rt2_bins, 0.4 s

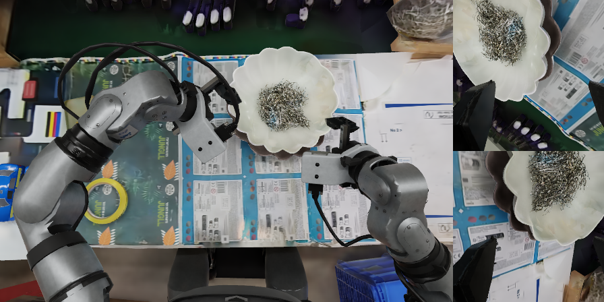R 283 -167 144, 53 23 -81, 83 6 56, 78. L 333 30 164, 17 -47 -87, -39 78 -49, 79. Camera 152 0 697, 20 3 -98, 1 -100 -3

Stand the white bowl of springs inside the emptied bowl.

1 128 128 128 128 128 128 0 128 128 128 128 128 128 0
